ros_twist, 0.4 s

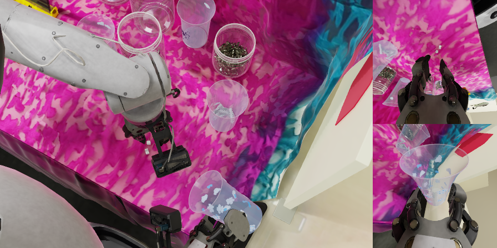R 264 -206 113, 99 -11 -12, 3 -61 79, 69. L 330 12 91, -3 -5 -100, -78 63 0, 21. Camera 136 -182 946, 28 15 -95, 48 -88 0

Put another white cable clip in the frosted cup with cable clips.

right_twist: {linear: {x: 0.000, y: 0.000, z: 0.000}, angular: {x: 0.00, y: 0.00, z: 0.00}}
right_gripper: {position: 0.028}
left_twist: {linear: {x: 0.010, y: 0.023, z: -0.072}, angular: {x: 0.06, y: -0.07, z: -0.22}}
left_gripper: {position: 0.022}
